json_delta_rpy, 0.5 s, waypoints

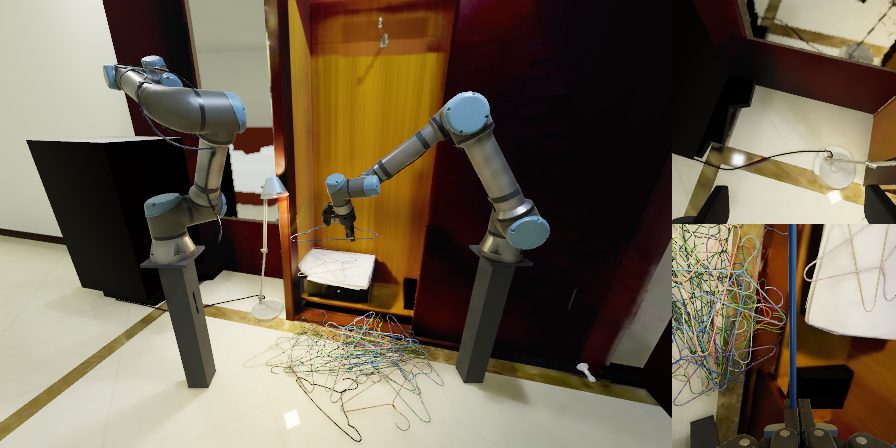R 144 -64 668, 35 -26 -90, 92 -6 38, 4. L 380 710 1082, 49 0 -87, 1 -100 0, 88. Camera -946 46 1149, 93 -3 -35, -3 -100 1

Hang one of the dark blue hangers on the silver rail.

{"right": {"position": {"x": 46.9, "y": -27.7, "z": 187.4}, "rotation": {"roll": 0.6, "pitch": -14.4, "yaw": 7.6}, "grip": 0.00}}
